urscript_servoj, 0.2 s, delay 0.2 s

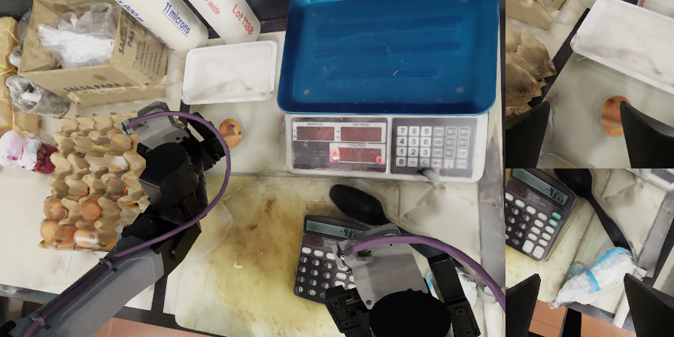R joints 10 59 55 -47 -8 -10, 253 -170 188, 60 24 -76, 37 -93 0, 81. L joints -15 108 58 23 -38 -17, 491 194 106, 84 40 -36, 43 -90 0, 70. Camera 290 -200 744, 19 38 -90, 8 -92 -37
servoj([0.1686, 1.0267, 0.9571, -0.8125, -0.1396, -0.1679]) # right
rq_move(19) # right
servoj([-0.2671, 1.8885, 1.0204, 0.3980, -0.6586, -0.2975]) # left
rq_move(51) # left

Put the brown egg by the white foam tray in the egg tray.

servoj([-0.2890, 1.9716, 1.0628, 0.4883, -0.5518, -0.2293]) # left
